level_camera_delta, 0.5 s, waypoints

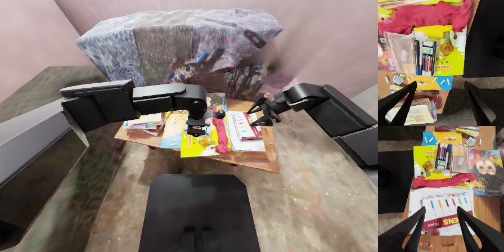R 266 405 276, -58 81 4, 7 0 100, 63. L 18 415 249, 0 100 0, -6 0 -100, 99. Base. Camera 572, -3 86 51, 100 4 0

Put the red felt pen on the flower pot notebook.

R500500500500500500499 L500500500500500500500 B523492500
